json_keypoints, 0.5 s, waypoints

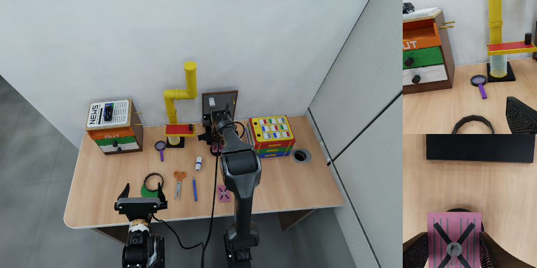R 400 -120 60, 16 1 -99, 5 -100 0, 47. L 181 159 160, 97 3 -24, -1 -99 -12, 99. Camera -118 -34 916, 55 -2 -83, -7 -100 -2
{"right": {"points": [381.6, -120.9, 178.8, 398.6, -86.2, 60.3, 402.0, -153.5, 60.3]}, "left": {"points": [64.2, 156.4, 189.6, 180.3, 100.2, 153.0, 180.9, 218.7, 167.9]}}

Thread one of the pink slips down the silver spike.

{"right": {"points": [382.7, -121.8, 156.7, 401.1, -89.0, 38.6, 403.6, -151.1, 38.0]}, "left": {"points": [64.2, 156.4, 189.7, 180.3, 100.2, 153.1, 180.9, 218.6, 168.0]}}
